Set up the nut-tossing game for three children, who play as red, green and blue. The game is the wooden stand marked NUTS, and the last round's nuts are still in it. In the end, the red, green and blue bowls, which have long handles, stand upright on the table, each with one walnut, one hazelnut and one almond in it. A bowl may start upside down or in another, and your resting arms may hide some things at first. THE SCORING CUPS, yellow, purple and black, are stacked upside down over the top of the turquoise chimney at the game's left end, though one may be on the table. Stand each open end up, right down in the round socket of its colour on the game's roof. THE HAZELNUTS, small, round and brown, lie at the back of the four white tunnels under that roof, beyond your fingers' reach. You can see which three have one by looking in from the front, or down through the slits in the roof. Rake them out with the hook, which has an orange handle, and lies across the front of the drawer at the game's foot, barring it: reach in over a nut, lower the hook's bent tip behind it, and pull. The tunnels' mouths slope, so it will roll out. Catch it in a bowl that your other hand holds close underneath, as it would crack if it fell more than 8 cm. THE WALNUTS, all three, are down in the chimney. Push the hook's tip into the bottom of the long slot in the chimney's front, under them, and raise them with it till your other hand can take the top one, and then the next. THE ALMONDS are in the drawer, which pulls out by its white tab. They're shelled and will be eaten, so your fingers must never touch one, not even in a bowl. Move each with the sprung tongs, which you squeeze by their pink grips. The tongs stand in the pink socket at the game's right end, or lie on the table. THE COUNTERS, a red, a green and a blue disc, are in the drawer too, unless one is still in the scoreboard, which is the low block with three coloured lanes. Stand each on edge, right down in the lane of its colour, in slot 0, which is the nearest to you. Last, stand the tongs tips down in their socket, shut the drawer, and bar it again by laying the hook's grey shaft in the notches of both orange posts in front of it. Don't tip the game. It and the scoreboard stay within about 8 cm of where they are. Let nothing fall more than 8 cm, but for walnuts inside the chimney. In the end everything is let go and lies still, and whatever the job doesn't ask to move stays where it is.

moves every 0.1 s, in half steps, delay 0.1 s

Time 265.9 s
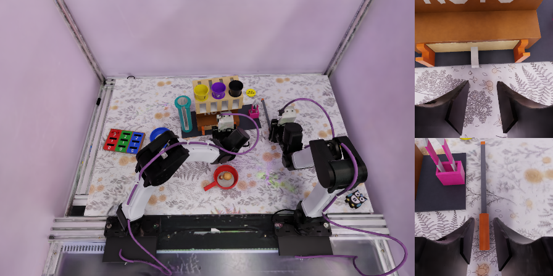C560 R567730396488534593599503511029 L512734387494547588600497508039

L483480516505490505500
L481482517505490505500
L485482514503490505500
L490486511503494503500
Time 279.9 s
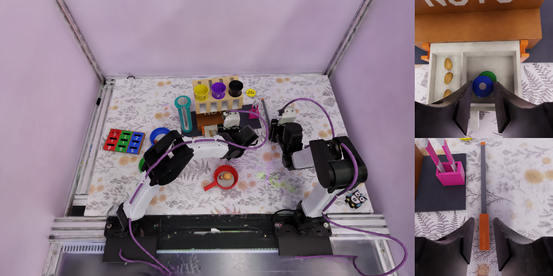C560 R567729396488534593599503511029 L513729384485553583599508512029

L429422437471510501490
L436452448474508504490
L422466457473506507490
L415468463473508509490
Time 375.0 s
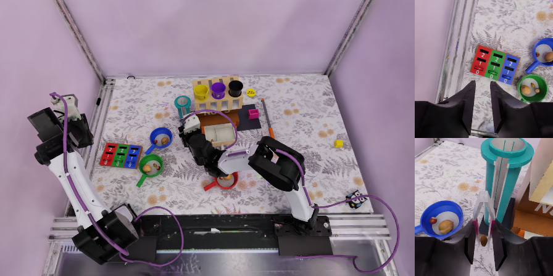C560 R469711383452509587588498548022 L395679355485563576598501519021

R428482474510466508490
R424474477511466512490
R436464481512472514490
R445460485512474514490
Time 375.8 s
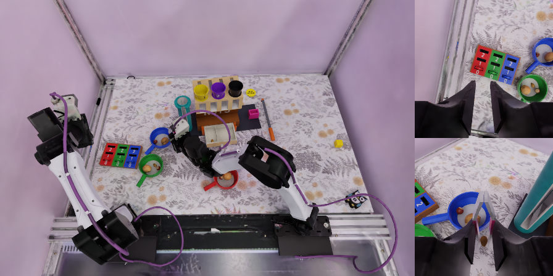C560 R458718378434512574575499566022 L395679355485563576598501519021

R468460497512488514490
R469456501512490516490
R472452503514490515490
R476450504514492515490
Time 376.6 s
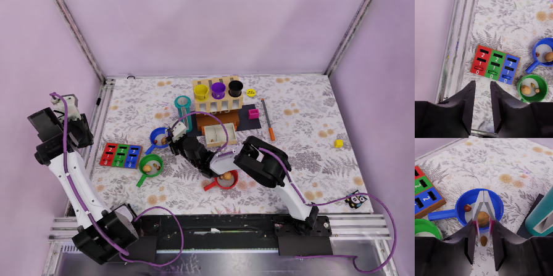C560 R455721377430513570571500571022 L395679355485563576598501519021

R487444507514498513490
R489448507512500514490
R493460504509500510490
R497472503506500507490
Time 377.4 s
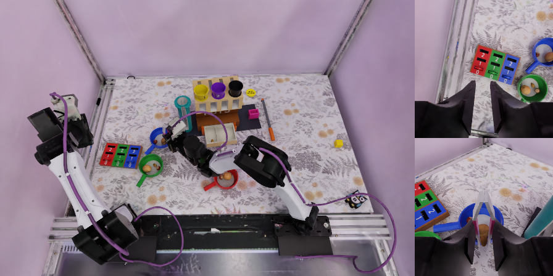C560 R453715378429504570570499571022 L395679355485563576598501519021

R502496500
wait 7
R482504492498504499490
R463510484497506497490
R440508475497506497490
R425520463497504495490
R424548459494502491490
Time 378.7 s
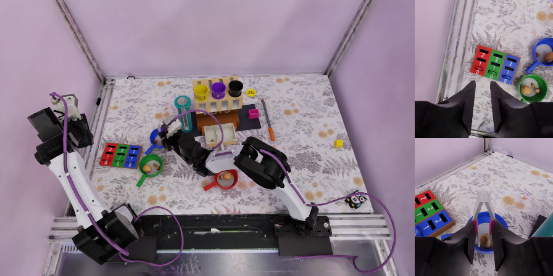C560 R445706376429499570570501571022 L395679355485563576598501519021

R429576462490504486490
R432582467490504484490
R435570469493504487490
R453560476493504489490
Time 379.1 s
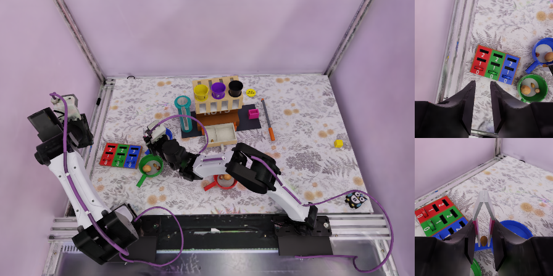C560 R435708371428501570570500572022 L395679355485563576598501519021

R467562481495502495490
R478572487497502497490
R486588493497502495490
R488592493497502495490
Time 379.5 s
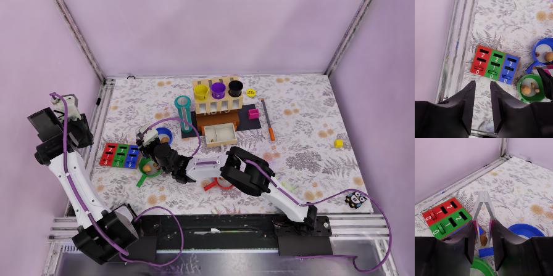C560 R429710368428501570570500572022 L395679355485563576598501519021

R491580490
R491564490
R491552490
R492550492
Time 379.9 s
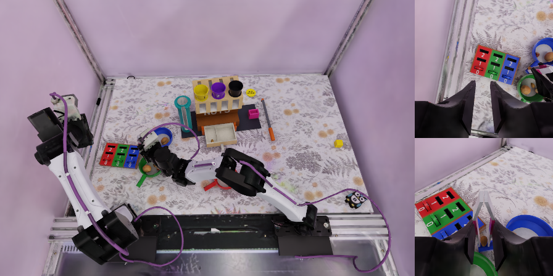C560 R429717368428503570570499572022 L395679355485563576598501519021

R494554491
R494558491
R496560491497500497490
R496558491
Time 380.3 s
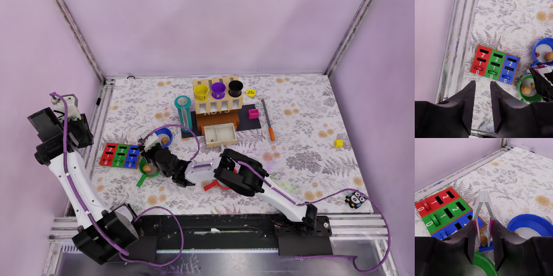C560 R429719368428502570570500572022 L395679355485563576598501519021

R496556491497500495490
R498556490497500495490
R498556490497500495490
R498556490497500495490
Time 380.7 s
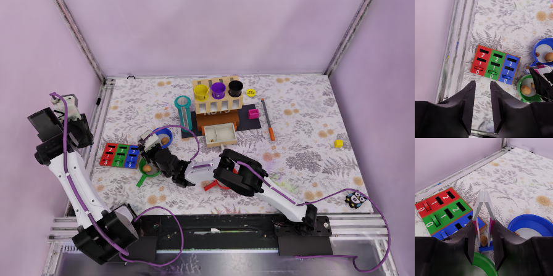C560 R429719368428501570570500572022 L395679355485563576598501519021

R498556490497500495490
R498554490496500493490
R501538494497502495490
R501522498497502495490
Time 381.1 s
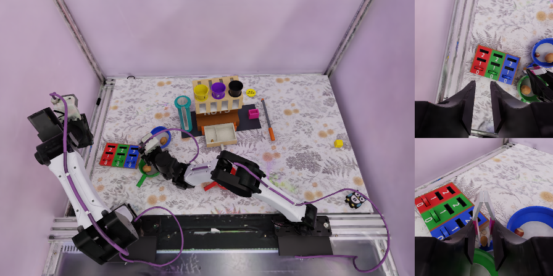C560 R428723368428501570570500572022 L395679355485563576598501519021

R503522497497500495490
R501522498497500495490
R501522498497500495490
R501520498497500495490
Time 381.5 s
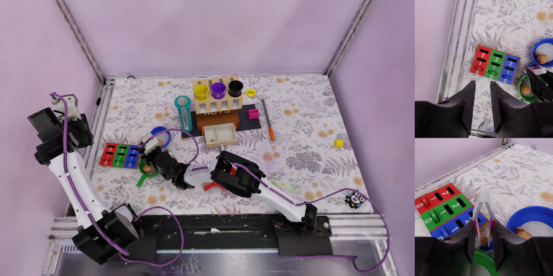C560 R428723368429501570570500571022 L395679355485563576598501519021

R503520497497500495490
R503520497497498495490
R503520497497498495490
R501520498497498495490
R503520497497498495490
R503520497497500495490
R503518497497500495490
R503518497497500495490
R503518497499500494490
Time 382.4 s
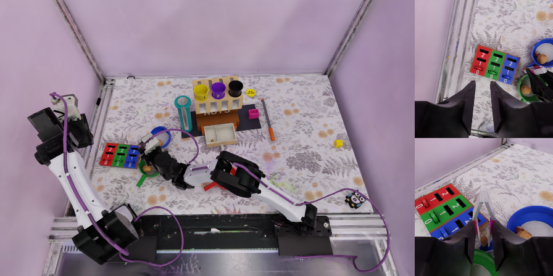C560 R428723368429501571571501571022 L395679355485563576598501519021

R503518497499500494490
R503518497499500494490
R503516497499500494490
R501514498
R502514500
R501514498
R501514498
R501514498
R502512500
R502512500
R501512498
R501512498
R501512498
R502512500
R501504498
R503498497
R503492497500498498490
R503486497
R505480497500500500490
R505476497
R505470497
R506464499500500502490
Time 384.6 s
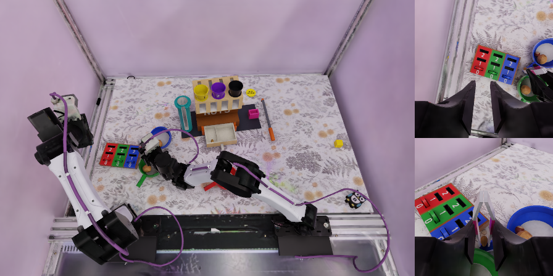C560 R428723368429501571571501571022 L395679355485563576598501519021

R506458499
R506452499501498506490
R504446499504500507490
R504438501504500509490
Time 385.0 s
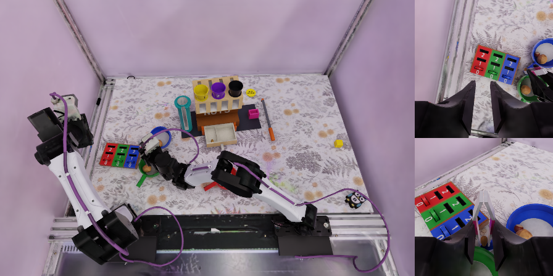C560 R429723367429503570570501571022 L395679355485563576598501519021

R505420503504500509490
R505402503504500509490
R523402517504500509490
R539400532505500511490
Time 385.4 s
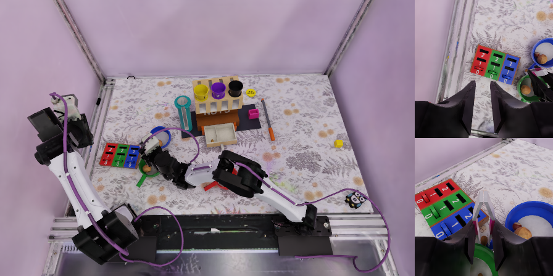C560 R430723366429507570570499572022 L395679355485563576598501519021

R555404548507500513490
R563406563508502515490
R548404562509504518490
R550404568511506520490
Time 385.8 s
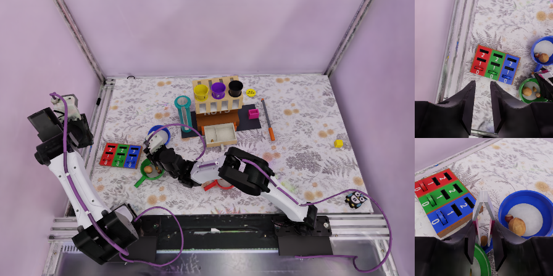C560 R437724367427512567567498574022 L395679355485563576598501519021

R545406565511506520490
R548408562513506519490
R541406560513508519490
R537408559513510519490
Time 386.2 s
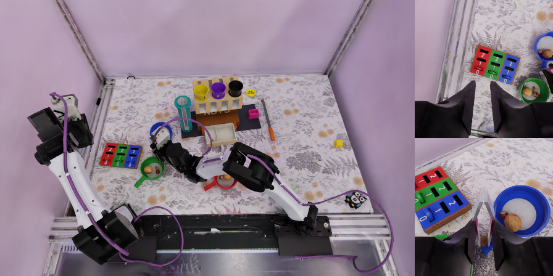C560 R441724371426513566566499575022 L395679355485563576598501519021

R534408555515510519490
R534408554514510517490
R536410555514510517490
R537410557514510517490
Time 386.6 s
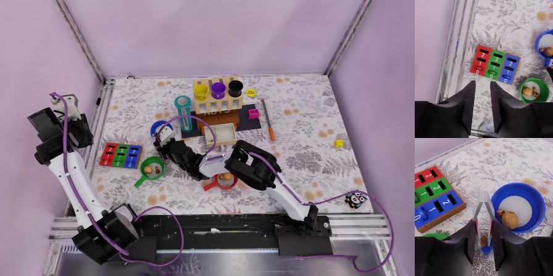C560 R443724372426513566566499575022 L395679355485563576598501519021

R537410557514510517490
R536410555514510517490
R533410552514510517490
R528410549514510517490
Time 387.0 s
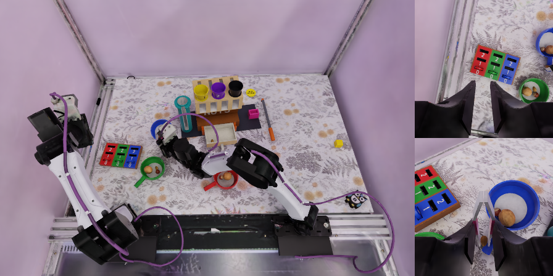C560 R446724374426514566566500575022 L395679355485563576598501519021

R524410546514510517490
R521410544514510517490
R521410542516510517490
R521410542516510517490
R521410542514510517490
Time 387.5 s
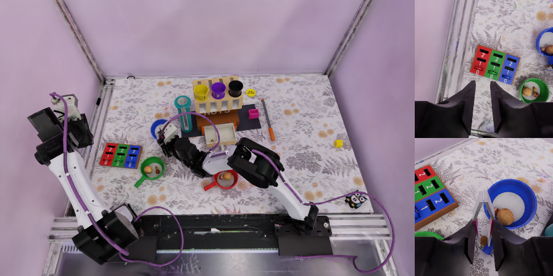C560 R447724375426514566566500575022 L395679355485563576598501519021

R516412539514508517490
R507414529515506519490
R493416512515502519490
R481418497515498521490
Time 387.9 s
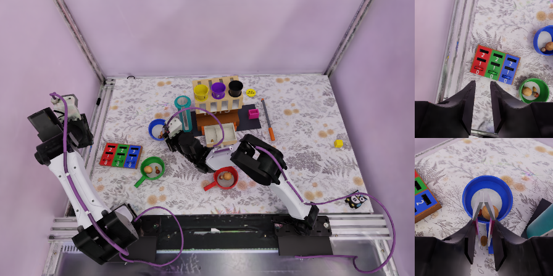C560 R452723382431515570571498571022 L395679355485563576598501519021

R477424491513496521490
R477436491511496520490
R479456491508496515490
R484472494505498511490
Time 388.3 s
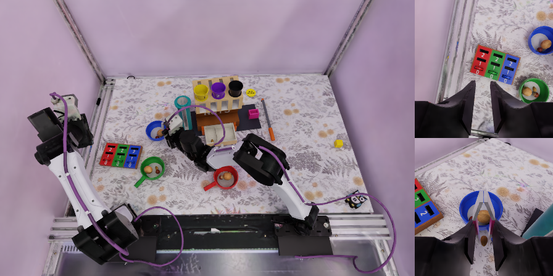C560 R451715382429508570570499571022 L395679355485563576598501519021

R489482498504498507490
R495488503
R497492505
R497498505
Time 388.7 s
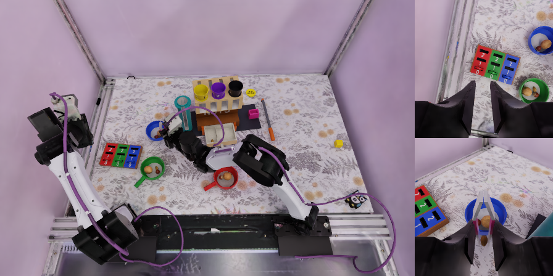C560 R450713381428504570570500572022 L395679355485563576598501519021

R497500503
R499504502
R500508502
R502512501
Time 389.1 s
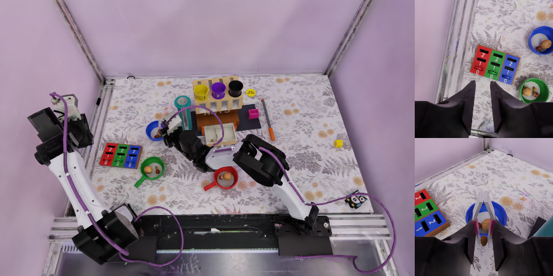C560 R449712381428503570570500572022 L395679355485563576598501519021

R502512501
R502510500
R502510501
R502510501
R481522517497500495490
R462532532494498491490
R444536547493498489490
R441554552492498485490
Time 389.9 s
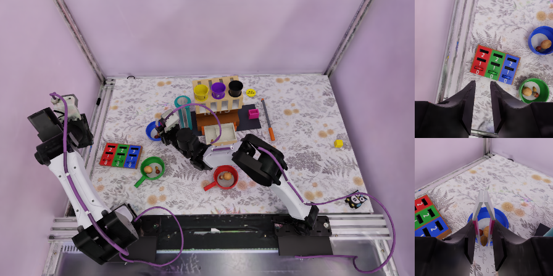C560 R443708384428500569569501572022 L395679355485563576598501519021

R446564557492500485490
R450562556493500487490
R466558539493500487490
R478556528496500491490
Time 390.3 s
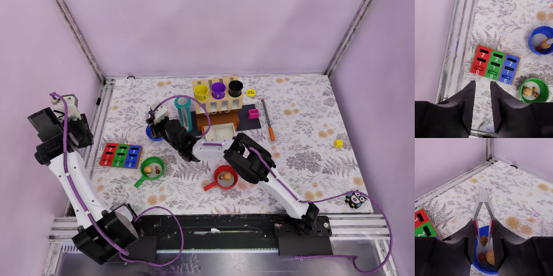C560 R434710393428501569569501572022 L395679355485563576598501519021

R486556520497502495490
R489566515
R495576512
R502570508
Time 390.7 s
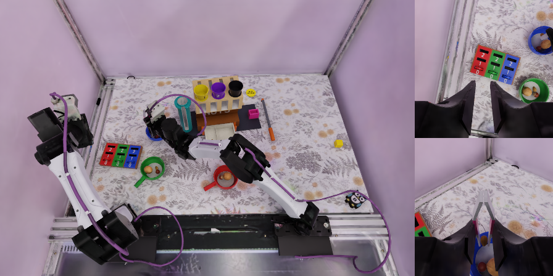C560 R432715395428502569569501572022 L395679355485563576598501519021

R501556506
R501540506
R501536506
R501538506
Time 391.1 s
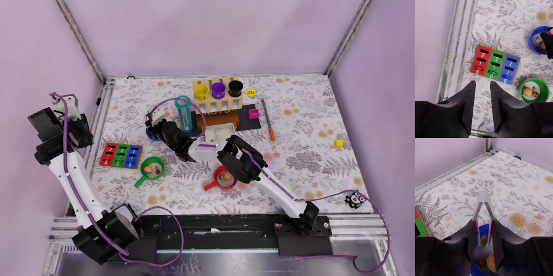C560 R432719395428503569570500572022 L395679355485563576598501519021

R501544506
R503546505
R503542505499500496490
R503534505
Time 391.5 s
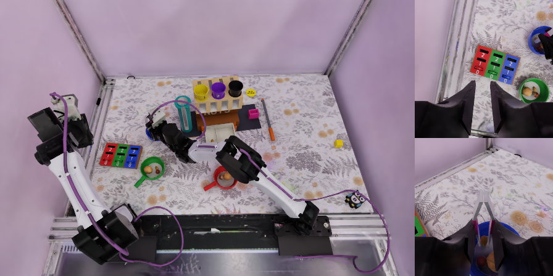C560 R432723395428503569570500572022 L395679355485563576598501519021

R503528505
R503526505
R503526505
R503524505
R503518503
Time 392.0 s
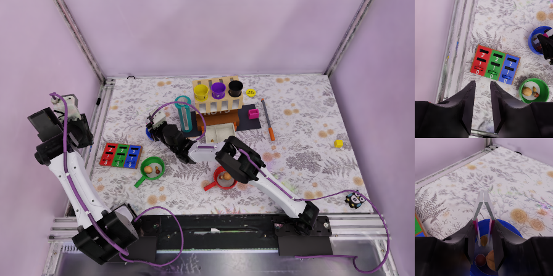C560 R432725395428504570570500572022 L395679355485563576598501519021

R500504502
R498494500
R498494500
R498496500
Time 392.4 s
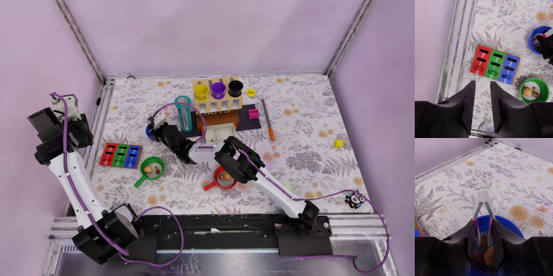C560 R433727396428505570570499572022 L395679355485563576598501519021

hold
hold
hold
hold
R500500500500500500514
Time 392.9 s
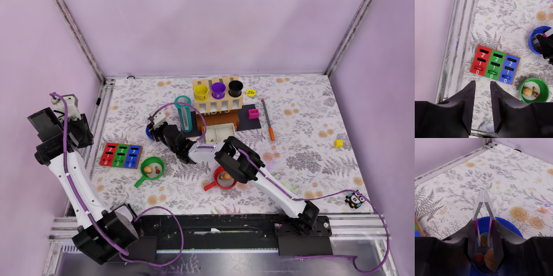C560 R432726396428504570570499572022 L395679355485563576598501519021

hold
hold
R502502500500500500489
R502502500500500500488
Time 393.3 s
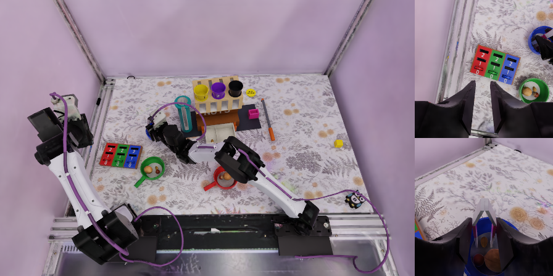C560 R432726396428504570570500572033 L395679355485563576598501519021

R502504500498500500491
R501504498
R502504500
R502504500
R501504498
R501504498
R502504500
R502504500
R501500498497500497500
R503494497
R503480497497500495500
R503464497497500495500
R505442497496500493500
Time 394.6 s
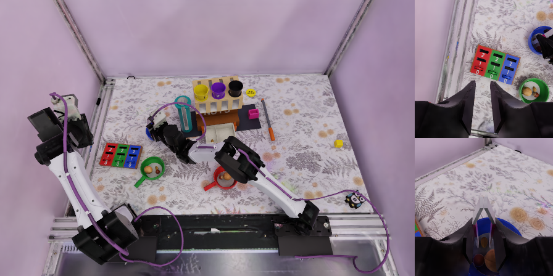C560 R432726396428504570570499572025 L395679355485563576598501519021

R505420497496500493500
R509384502500504502500
R511348510507510513500
R533362494508518517500
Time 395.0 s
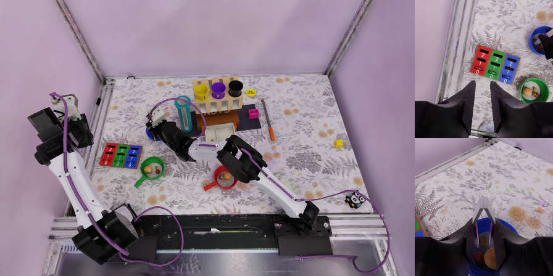C560 R433722395429508569570498572025 L395679355485563576598501519021

R558388477508524517500
R581422460506530515500
R566438465506526515500
R558444461506524515500
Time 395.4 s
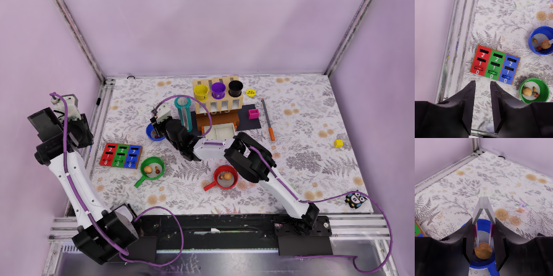C560 R444714394437506577577498563025 L395679355485563576598501519021

R561444456506522517500
R579448452504526516500
R563438462506522517500
R562432468507522519500
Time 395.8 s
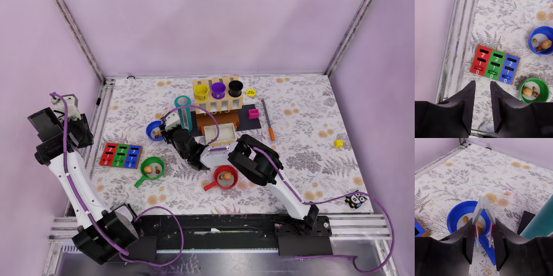C560 R452716389443506582582498557025 L395679355485563576598501519021

R569438469506524517500
R586454465505526513500
R569456471505522513500
R570456475505522513500
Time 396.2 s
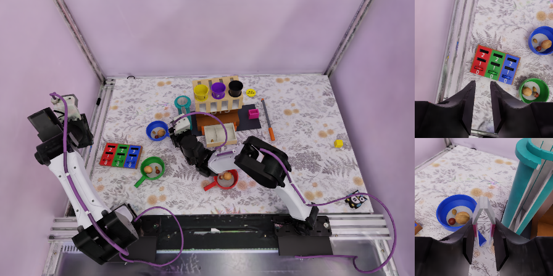C560 R463714385452504588588499548025 L395679355485563576598501519021

R575460478505524513500
R590466474503526512500
R571464479503522512500
R572466482503522512500
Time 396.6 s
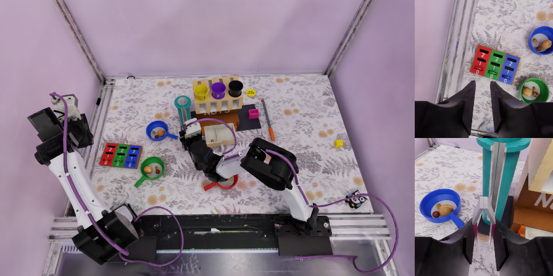C560 R476714382462504593593499538025 L395679355485563576598501519021

R575472486502522510500
R591486484501524506500
R594486496501526506500
R588480507504528507500
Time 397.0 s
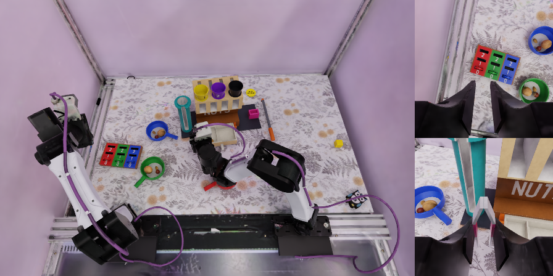C560 R487714380470504595595498530025 L395679355485563576598501519021

R576476514504526509500
R568476516504524509500
R559478512504520507500
R545478506504516507500
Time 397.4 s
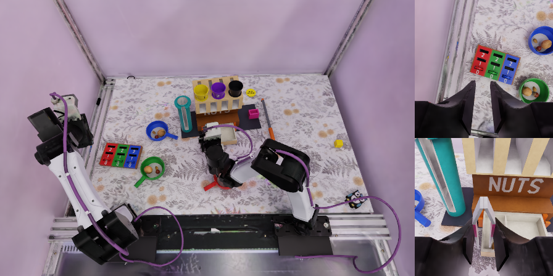C560 R496714383480503598598499520025 L395679355485563576598501519021

R530486505501512506500
R520490505501508504500
R516496506501506504500
R515502509
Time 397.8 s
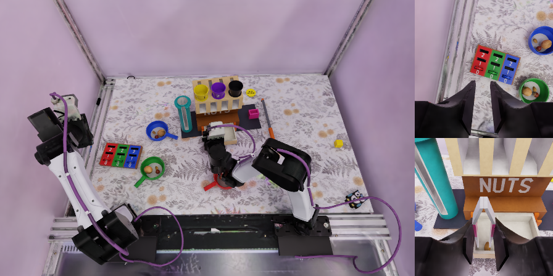C560 R499714384483502598599500517025 L395679355485563576598501519021

R510508508
R508516506500504500500
R505518505
R505516503
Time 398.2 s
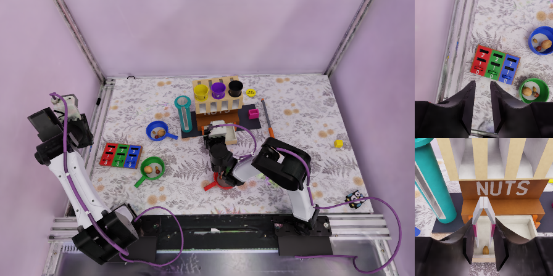C560 R500714385484501599599502516025 L395679355485563576598501519021

R504508501
R504504501
R504506501
R504506501
R502506500
R502506500
R502506500
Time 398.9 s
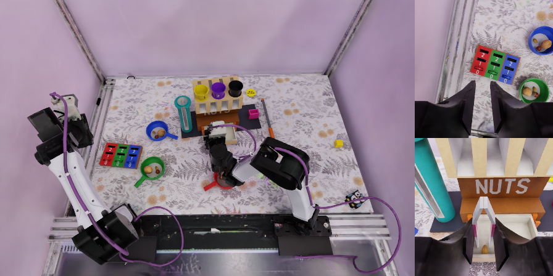C560 R500715385484501599599501516025 L395679355485563576598501519021

R502504500
hold
hold
hold
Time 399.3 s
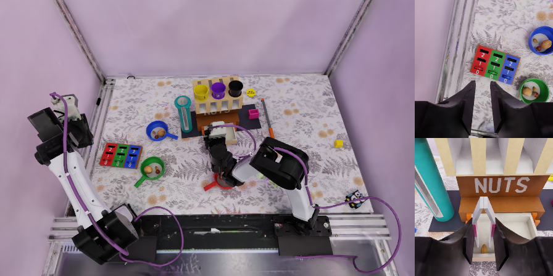C560 R500715385485501599599501515025 L395679355485563576598501519021

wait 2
R498510499497498497500
R498516499
R498518499497498495500
R498524499497498495500
R496522499497498495500
